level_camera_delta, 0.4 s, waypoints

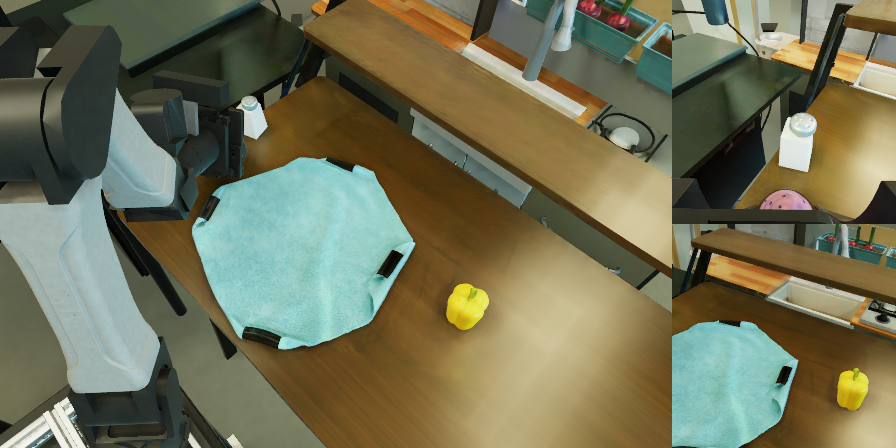R -172 594 535, 22 42 88, 97 0 -25, 47. Camera 619, 0 83 55, 100 0 0

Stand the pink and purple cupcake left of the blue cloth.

R499505499498499499523
